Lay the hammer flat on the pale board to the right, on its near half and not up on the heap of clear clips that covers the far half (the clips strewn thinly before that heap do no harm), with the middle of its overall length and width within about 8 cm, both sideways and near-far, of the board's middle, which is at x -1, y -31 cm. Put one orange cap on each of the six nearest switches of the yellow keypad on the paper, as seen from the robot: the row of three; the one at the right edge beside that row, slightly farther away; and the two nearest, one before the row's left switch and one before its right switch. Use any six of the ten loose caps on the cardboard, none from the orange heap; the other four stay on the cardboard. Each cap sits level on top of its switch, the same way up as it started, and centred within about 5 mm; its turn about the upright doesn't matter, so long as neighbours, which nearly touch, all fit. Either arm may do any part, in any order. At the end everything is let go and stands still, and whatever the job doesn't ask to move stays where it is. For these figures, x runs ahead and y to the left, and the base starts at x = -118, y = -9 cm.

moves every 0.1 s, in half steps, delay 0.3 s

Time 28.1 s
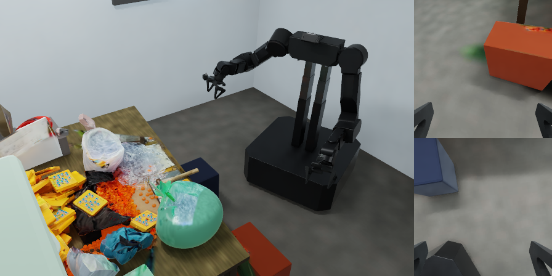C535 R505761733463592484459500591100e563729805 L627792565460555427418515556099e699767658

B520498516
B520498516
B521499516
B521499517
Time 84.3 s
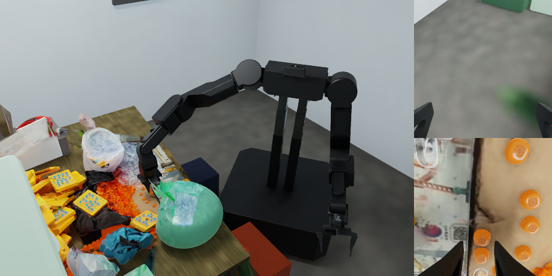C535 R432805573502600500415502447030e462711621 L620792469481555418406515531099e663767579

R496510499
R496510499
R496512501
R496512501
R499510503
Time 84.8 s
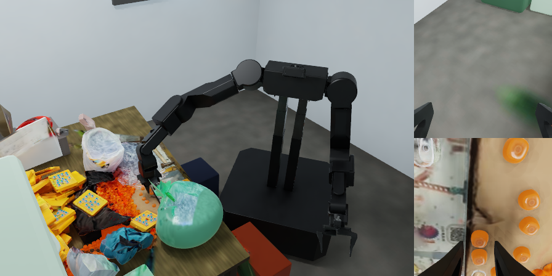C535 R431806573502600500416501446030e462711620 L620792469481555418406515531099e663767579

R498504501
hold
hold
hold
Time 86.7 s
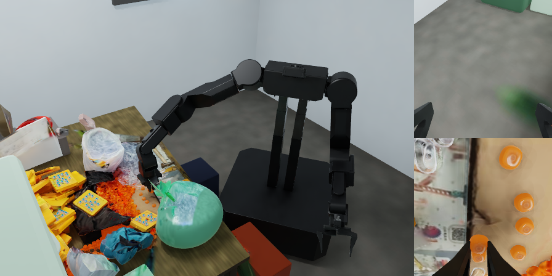C535 R432800572501600500414501449015e462710623 L620792469482555418406515531099e663767579

R579480515496494499500
R578484524498494501500
R558488520501492497500
R558486516499492498500
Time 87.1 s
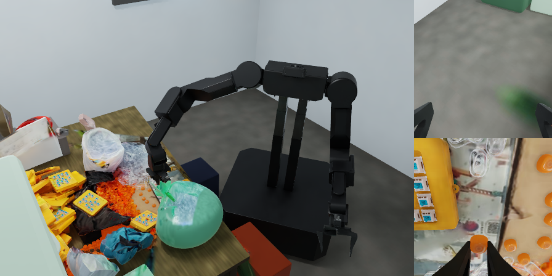C535 R445798577500600501414500448015e461706635 L620792469482555418406515531099e663767579

R561484517
R570486531
R558488520
R545496514
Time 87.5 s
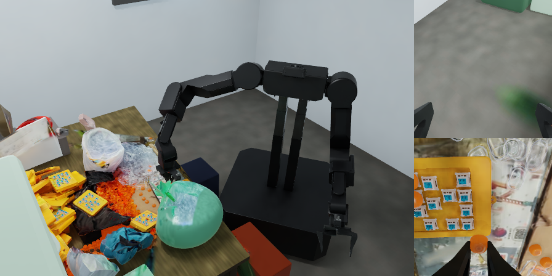C535 R454797579499600501415500447016e460704640 L620792469482555418406515531099e663767579

R536504513
R531508517
R526508514
R524506513
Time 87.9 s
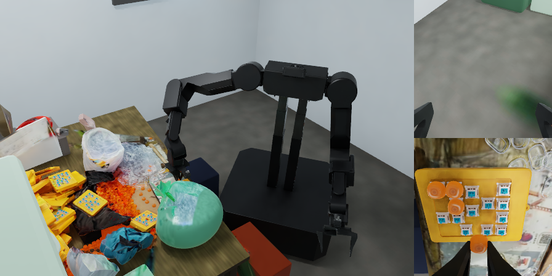C535 R464796582499600501416500446016e460702643 L620792469482555418406515531099e663767579

R519506512
R514510510
R508512510
R509518508
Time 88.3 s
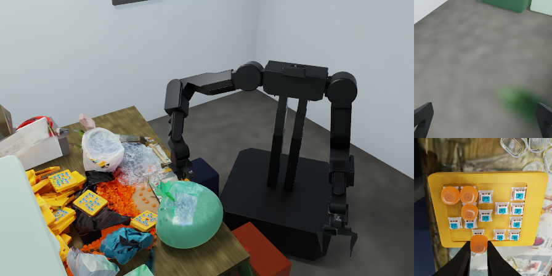C535 R467798583499600501415500447016e461703644 L620792469482555418406515531099e663767579

R508518510e506518504
R506512511
R499506509
R493500504
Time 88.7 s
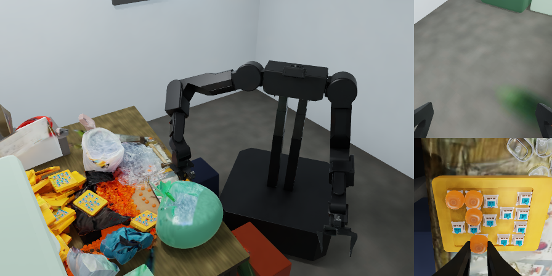C535 R469800583500600500417500445016e461704644 L620792469482555418406515531099e663767579

R495500504
R495500504
R495500504
R498500505
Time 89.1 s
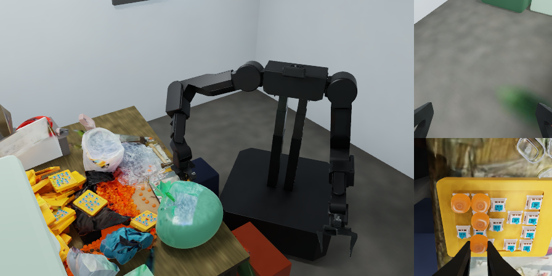C535 R470801584500600500416501445016e461705644 L620792469482555418406515531099e663767579

R499500504
hold
hold
hold
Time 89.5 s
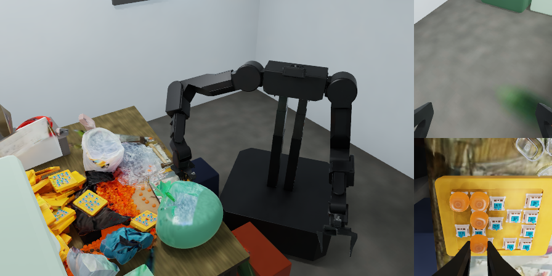C535 R469801584500600501416501445016e462705645 L620792469482555418406515531099e663767579

R500504500
R499508498
R499512498
R504516499
R504510499
R504506499
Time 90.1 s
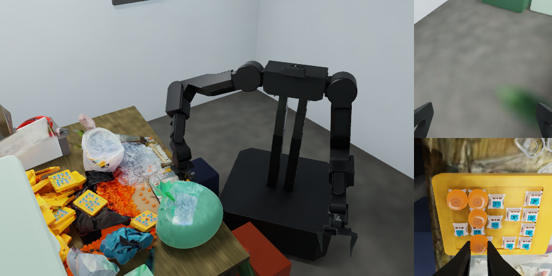C535 R469801585499600501416500445016e462706645 L620792469482555418406515531099e663767579

R504504499
R504502499
R504502499
R504502499
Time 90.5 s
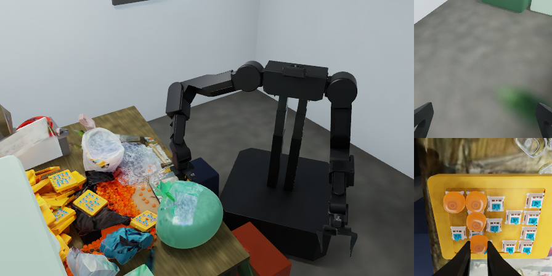C535 R469803584499600501416500446016e462707644 L620792469482555418406515531099e663767579

R504502499
hold
hold
hold
R500502500
R500504500
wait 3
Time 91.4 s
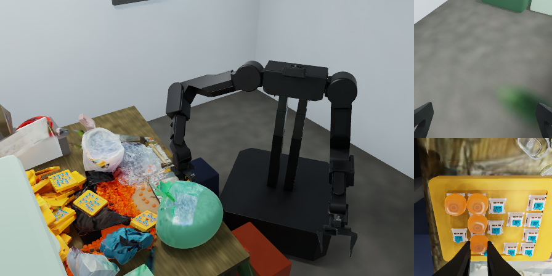C535 R469803584500600501416500446016e462707644 L620792469482555418406515531099e663767579

hold
R500500500500500500515
R500500500500500500515
R500500500500500500509
hold
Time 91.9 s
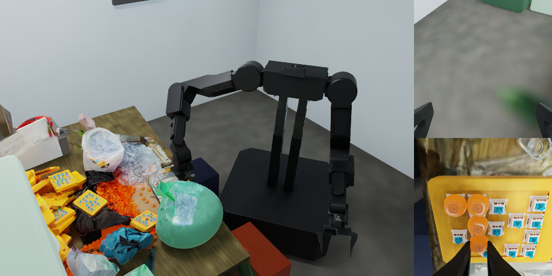C535 R469804584500600501416500446021e462707644 L620792469482555418406515531099e663767579

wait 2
R493474498
R487450498
R457454491
R428466480
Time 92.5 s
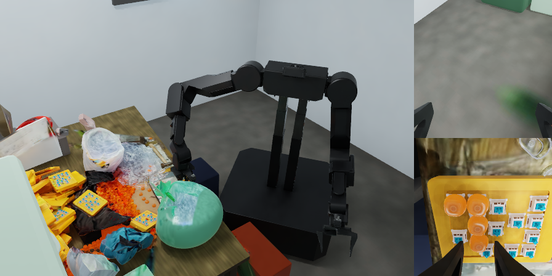C535 R469804584500600501416501446029e462707644 L620792469482555418406515531099e663767579

R412480473495502504500
R408490483498504505500
R413496481
R415498480499504503500
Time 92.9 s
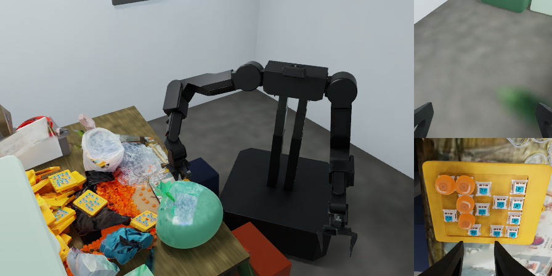C535 R462798584501600502418503443029e461704643 L620792469482555418406515531099e663767579

R442496484
R440496487498506501500
R437500488
R425498484497504503500
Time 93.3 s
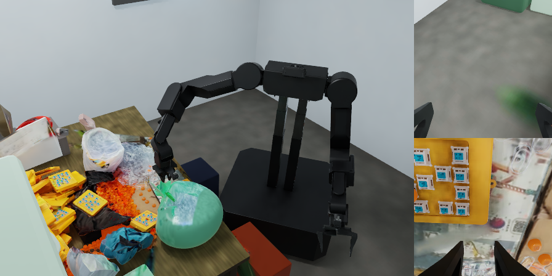C535 R446798581500600502417501444029e461705638 L620792469482555418406515531099e663767579

R442496490
R458506495
R468514492
R475516489
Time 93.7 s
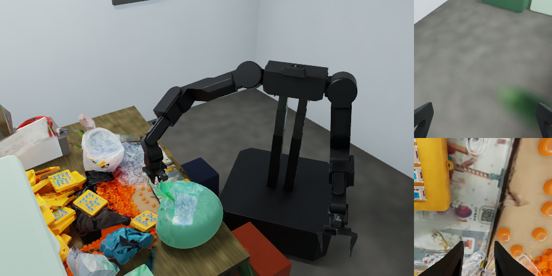C535 R436799579500600501419500442029e461707633 L620792469482555418406515531099e663767579

R477510493
R480506496
R482504498
R490506497
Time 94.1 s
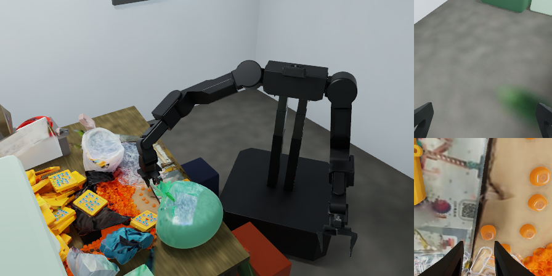C535 R430802579500600501419500442029e461709627 L620792469482555418406515531099e663767579

R496508495
R498510494
R497508492
R496500493
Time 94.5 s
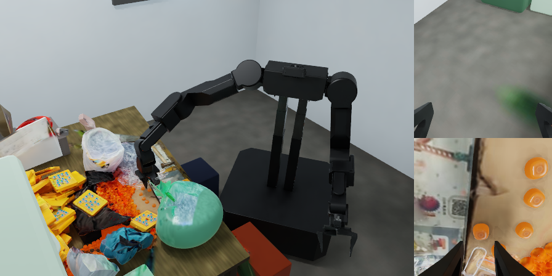C535 R428804579500600501418501443029e461709624 L620792469482555418406515531099e663767579

R494494496
R496494495
R496494495
R496494495
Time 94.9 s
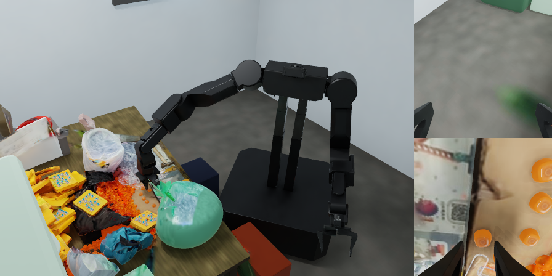C535 R428806579500600502418501443029e462711623 L620792469482555418406515531099e663767579

R496494495
R497494497
R497496499
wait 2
R499504498
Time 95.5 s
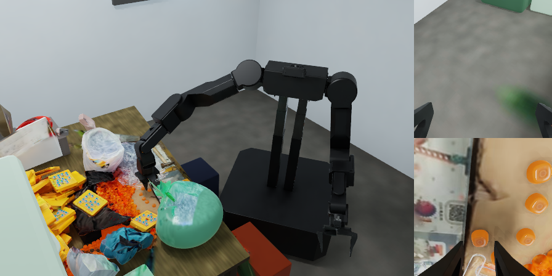C535 R428806578500600501418500443029e462710622 L620792469482555418406515531099e663767579

R499510498
R498514501
R503518501
R504512501
R503506501
hold
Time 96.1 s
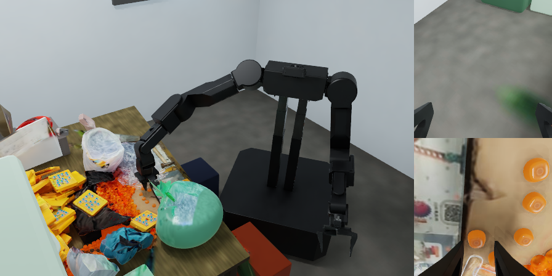C535 R427807578500600500418500443029e462711622 L620792469482555418406515531099e663767579

hold
hold
hold
hold
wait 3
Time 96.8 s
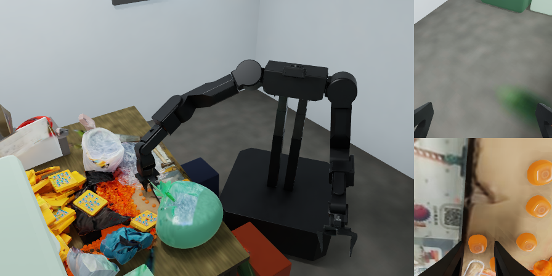C535 R427808578500600500418500443029e462711621 L620792469482555418406515531099e663767579

hold
R501502502
R503506501
R503506503
R503506503
R501504504
R501502504
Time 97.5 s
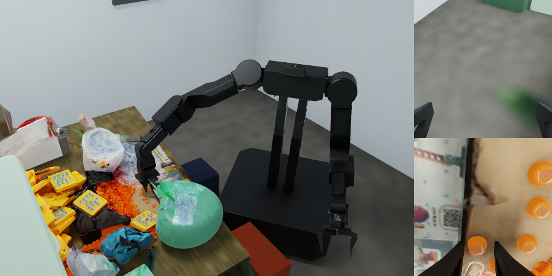C535 R427808578499600501418500443029e462712621 L620792469482555418406515531099e663767579

R501502504
R501502504
R501502504
R501502504
R501502502500500500484
R500500500499500498484
R500500500500500500492
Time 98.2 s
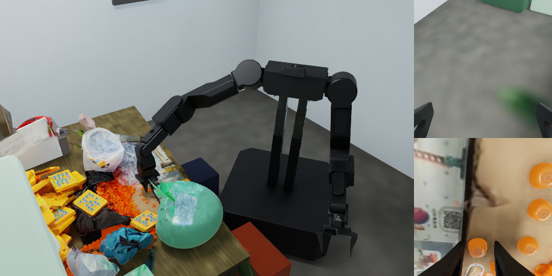C535 R428809578500600500418500443029e462712620 L620792469482555418406515531099e663767579

R499502504
hold
hold
hold
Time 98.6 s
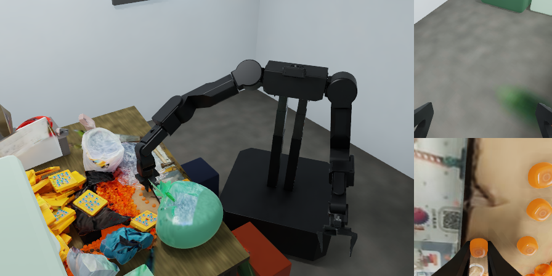C535 R427809578500600500418500443016e462712620 L620792469482555418406515531099e663767579

hold
R504472501
R505446502
R527442505
R544450510496502501500
R563468517
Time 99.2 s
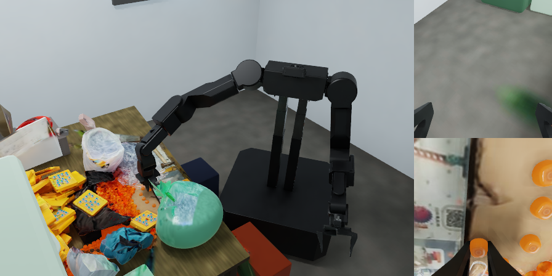C535 R429807578500600503417501444016e462711622 L620792469482555418406515531099e663767579

R571476510497494497500
R570476508496496499500
R572480513
R549484508499494498500
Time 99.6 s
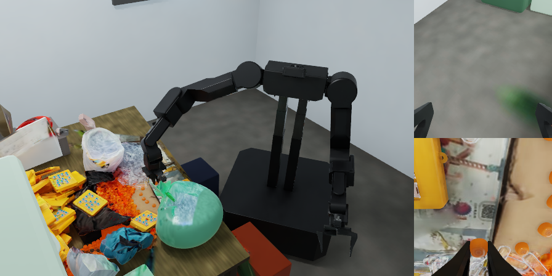C535 R438800581500600502416501446016e461707635 L620792469482555418406515531099e663767579

R551482506
R553480507496502499500
R565482516
R553484512
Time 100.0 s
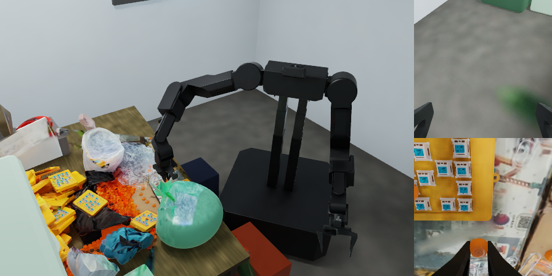C535 R449798584500600502416501446016e461704642 L620792469482555418406515531099e663767579

R540492501
R528500501
R523504505
R522504503
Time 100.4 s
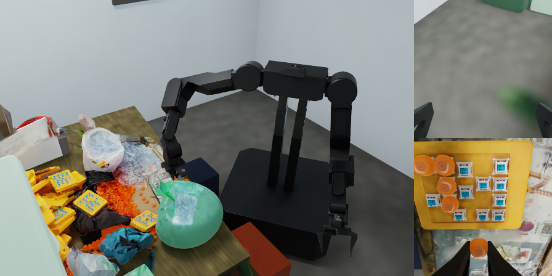C535 R459797586501600501416501446016e461702645 L620792469482555418406515531099e663767579

R520504502
R513502502
R509506501
R508510499
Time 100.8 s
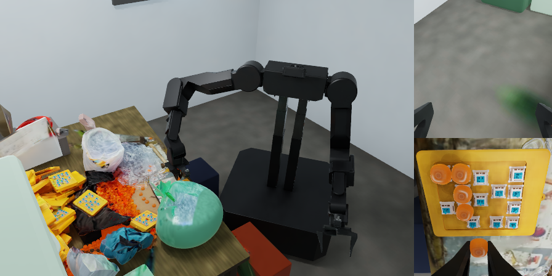C535 R463799587501600501416501446016e461702646 L620792469482555418406515531099e663767579

R506514498
R503514501
R501506502
R495502504
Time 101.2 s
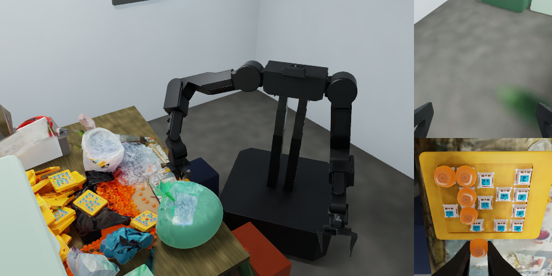C535 R464800587500600500416501446016e461703646 L620792469482555418406515531099e663767579

R495502504e504508505
R495502504e504508505
R496502501
R493496498
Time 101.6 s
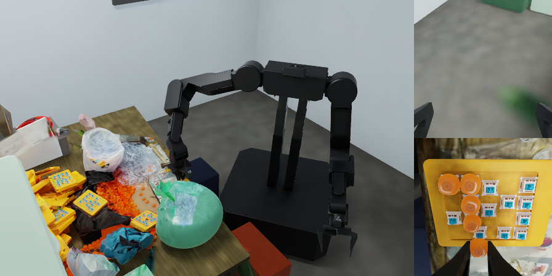C535 R466801587501600500417501445016e461704646 L620792469482555418406515531099e663767579

R495496498
R495496498
hold
hold
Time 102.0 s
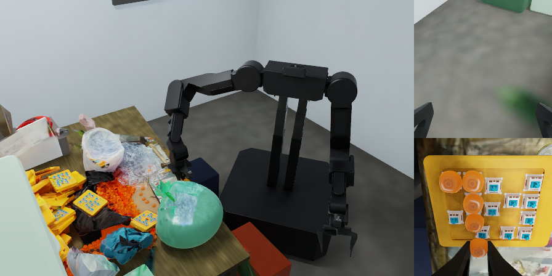C535 R466802587501600500416501445016e462705647 L620792469482555418406515531099e663767579

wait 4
R501506497
R502510495
R504508494
R502508495
